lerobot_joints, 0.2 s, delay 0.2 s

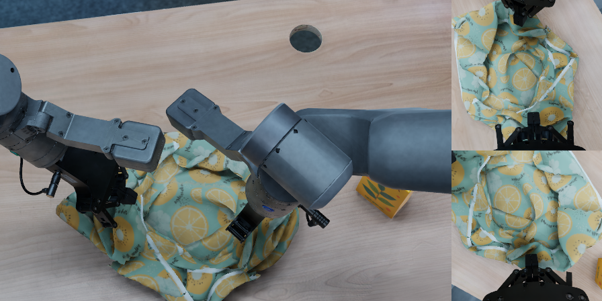R joints 72 18 -98 -89 129 49 -55, 383 35 108, 13 11 -98, 67 -74 1, 0. L joints -75 41 103 -65 -29 -10 -67, 426 184 112, -18 -48 -86, -94 34 1, 0. Camera 113 99 941, 40 -5 -92, -12 -99 0
{"right_j1.pos": 71.8, "right_j2.pos": 18.2, "right_j3.pos": -97.6, "right_j4.pos": -89.1, "right_j5.pos": 128.8, "right_j6.pos": 48.6, "right_j7.pos": -54.8, "right_grip.pos": 0, "left_j1.pos": -75.5, "left_j2.pos": 40.9, "left_j3.pos": 103.4, "left_j4.pos": -65.2, "left_j5.pos": -29.1, "left_j6.pos": -10.3, "left_j7.pos": -66.7, "left_grip.pos": 0}

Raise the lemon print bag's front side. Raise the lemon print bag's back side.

{"right_j1.pos": 71.9, "right_j2.pos": 16.0, "right_j3.pos": -97.3, "right_j4.pos": -86.4, "right_j5.pos": 129.1, "right_j6.pos": 49.3, "right_j7.pos": -54.5, "right_grip.pos": 0, "left_j1.pos": -77.2, "left_j2.pos": 41.2, "left_j3.pos": 106.1, "left_j4.pos": -67.6, "left_j5.pos": -30.0, "left_j6.pos": -9.1, "left_j7.pos": -64.9, "left_grip.pos": 0}
